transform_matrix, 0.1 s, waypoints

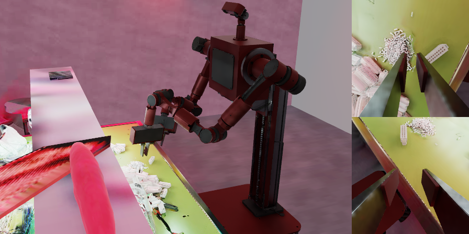R 394 -121 48, 42 51 -75, 79 -61 3, 36. L 507 12 64, 13 -15 -98, -97 -20 -10, 14. Camera 952 1673 878, -33 -88 -34, -94 35 0
right matrix: 0.445 0.793 0.416 0.394 0.609 -0.609 0.508 -0.121 0.656 0.027 -0.754 0.048; gripper: 0.036
left matrix: 0.179 -0.975 0.133 0.507 -0.969 -0.197 -0.147 0.012 0.169 -0.102 -0.980 0.064; gripper: 0.014

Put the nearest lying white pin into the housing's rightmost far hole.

right matrix: 0.440 0.813 0.381 0.396 0.624 -0.582 0.521 -0.109 0.645 0.009 -0.764 0.041; gripper: 0.037
left matrix: 0.130 -0.987 0.097 0.510 -0.982 -0.142 -0.126 -0.009 0.138 -0.079 -0.987 0.060
